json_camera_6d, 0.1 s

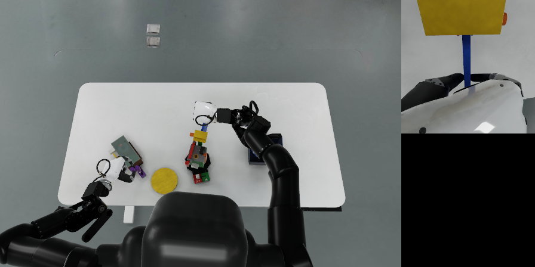R 20 -59 1213, 6 21 98, -97 -23 10, 7, tips -20 121 198, -21 156 219, -32 110 174, -53 115 167, -72 125 156. L -263 144 1160, 70 10 71, -27 -88 39, 12, tips 30 118 189, 33 168 199, 39 126 149, 60 131 142, 82 135 135. Camera 1221, -2 -40 -92
{"right": {"position": [0.020, -0.059, 1.213], "rotation": [-0.250, 0.950, -0.186, -0.967, -0.233, 0.104], "gripper": 0.007, "thumb": [-0.020, 0.121, 0.198], "index": [-0.021, 0.156, 0.219], "middle": [-0.032, 0.110, 0.174], "ring": [-0.053, 0.115, 0.167], "little": [-0.072, 0.125, 0.156]}, "left": {"position": [-0.263, 0.144, 1.160], "rotation": [-0.664, 0.467, 0.584, -0.271, -0.878, 0.395], "gripper": 0.012, "thumb": [0.030, 0.118, 0.189], "index": [0.033, 0.168, 0.199], "middle": [0.039, 0.126, 0.149], "ring": [0.060, 0.131, 0.142], "little": [0.082, 0.135, 0.135]}}

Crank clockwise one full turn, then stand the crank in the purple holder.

{"right": {"position": [0.019, -0.059, 1.213], "rotation": [-0.251, 0.950, -0.185, -0.966, -0.234, 0.105], "gripper": 0.000, "thumb": [-0.020, 0.121, 0.198], "index": [-0.021, 0.156, 0.219], "middle": [-0.032, 0.110, 0.174], "ring": [-0.053, 0.115, 0.167], "little": [-0.072, 0.125, 0.156]}, "left": {"position": [-0.262, 0.145, 1.161], "rotation": [-0.663, 0.467, 0.586, -0.278, -0.880, 0.386], "gripper": 0.000, "thumb": [0.030, 0.118, 0.189], "index": [0.033, 0.168, 0.199], "middle": [0.039, 0.126, 0.149], "ring": [0.060, 0.131, 0.142], "little": [0.082, 0.135, 0.135]}}
